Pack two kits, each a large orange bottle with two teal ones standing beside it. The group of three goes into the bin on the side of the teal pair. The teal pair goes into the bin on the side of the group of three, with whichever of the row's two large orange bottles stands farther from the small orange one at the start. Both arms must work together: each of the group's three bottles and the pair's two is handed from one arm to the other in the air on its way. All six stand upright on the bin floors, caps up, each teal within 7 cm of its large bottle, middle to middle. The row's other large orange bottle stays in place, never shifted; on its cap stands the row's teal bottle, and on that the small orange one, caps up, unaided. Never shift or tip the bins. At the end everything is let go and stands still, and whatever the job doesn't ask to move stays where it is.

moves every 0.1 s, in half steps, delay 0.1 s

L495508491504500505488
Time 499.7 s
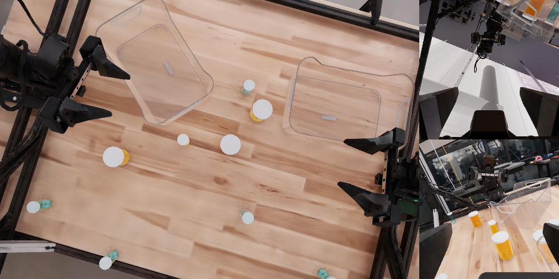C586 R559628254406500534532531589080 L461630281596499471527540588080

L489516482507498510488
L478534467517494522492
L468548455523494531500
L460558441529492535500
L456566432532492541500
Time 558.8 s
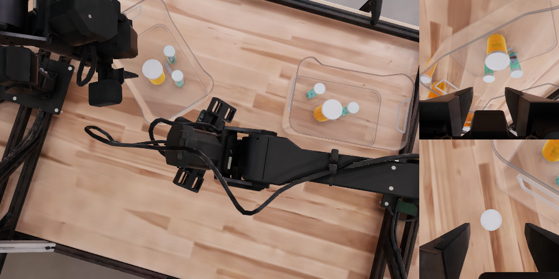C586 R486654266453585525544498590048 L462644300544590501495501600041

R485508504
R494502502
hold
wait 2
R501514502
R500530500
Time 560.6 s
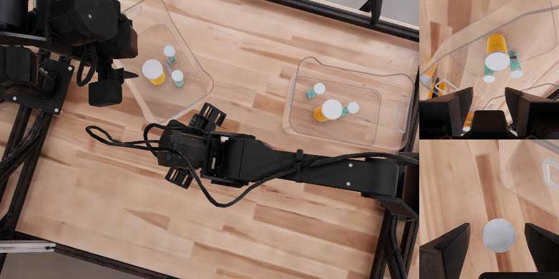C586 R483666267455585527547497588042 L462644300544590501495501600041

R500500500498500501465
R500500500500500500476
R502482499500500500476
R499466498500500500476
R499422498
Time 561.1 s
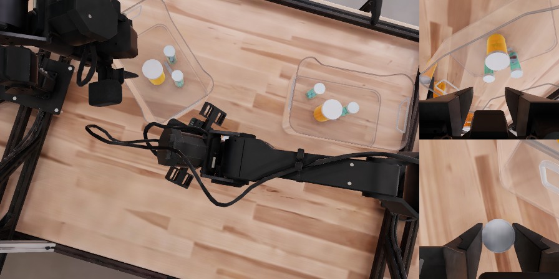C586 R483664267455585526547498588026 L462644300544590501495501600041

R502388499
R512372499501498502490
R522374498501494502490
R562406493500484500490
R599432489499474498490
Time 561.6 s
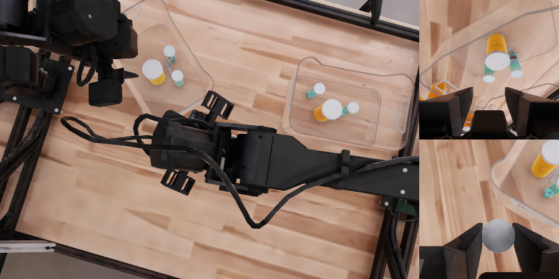C586 R487637267453585526545498589026 L462644300544590501495501600041

R606460486499470498490
R596474487500472500490
R568486491500480500490
R544496494500488500490
R518500497
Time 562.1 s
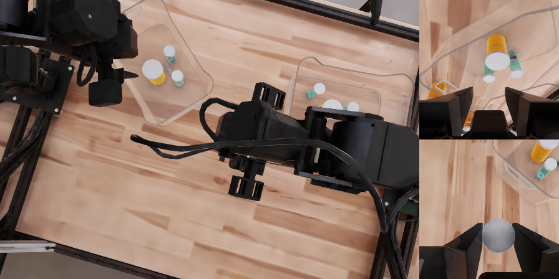C586 R507628264449585515525498597026 L462644300544590501495501600041

R506500498
hold
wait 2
R499508498
R500518500
R499524498
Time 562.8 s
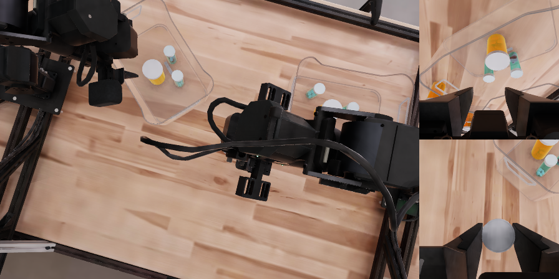C586 R509629263449585514524498597026 L462644300544590501495501600041

R499524498
R500516500
R500510500
R500506500
hold
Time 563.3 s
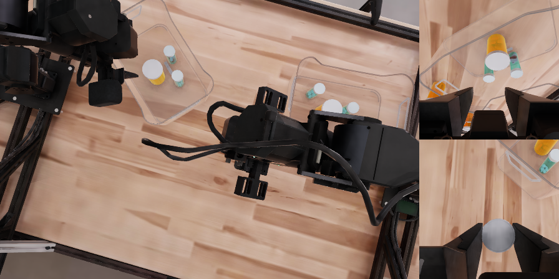C586 R509633263449585514524498597026 L462644300544590501495501600041

hold
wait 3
R500500500500500500518
R500500500500500500518
R500500500500500500515
hold
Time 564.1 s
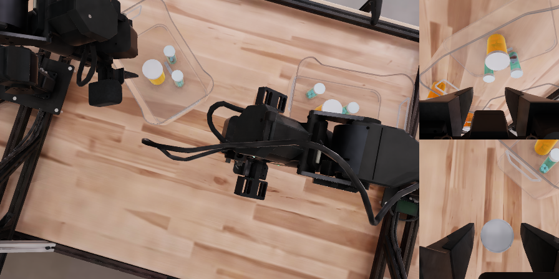C586 R509634263449585514524498597041 L462644300544590501495501600041

R502486499
R502474499
R522460496
R543452490
R576468483
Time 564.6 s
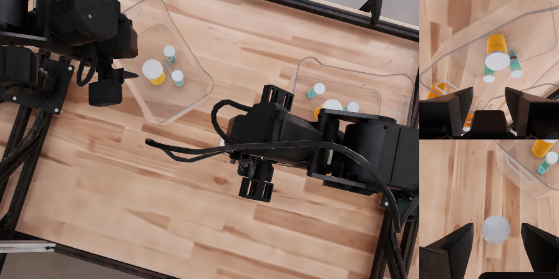C586 R511628263449585514524498597042 L462644300544590501495501600041

R597490477
R595504477
R581502479
R556502486
R537502492
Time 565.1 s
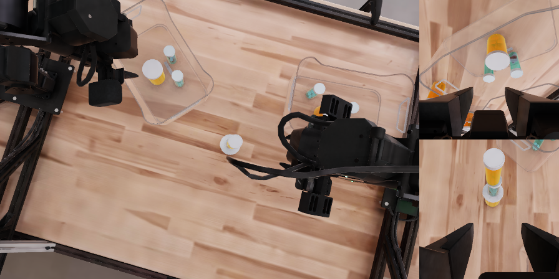C586 R532624258448585514524498597042 L462644300544590501495501600041

R516502498
R506502498
hold
hold
hold
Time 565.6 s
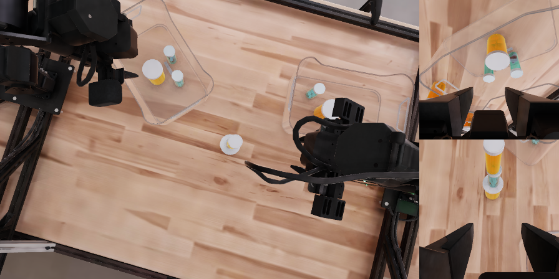C586 R535624257448585514524498597042 L462644300544590501495501600041

hold
hold
hold
hold
hold
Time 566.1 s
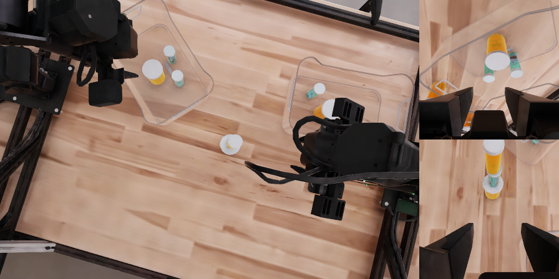C586 R535625257449585514524498597042 L462644300544590501495501600041

hold
hold
hold
hold
hold
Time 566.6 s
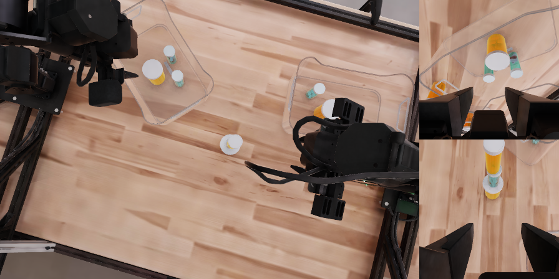C586 R535625257449585514524498597042 L462644300544590501495501600041

done
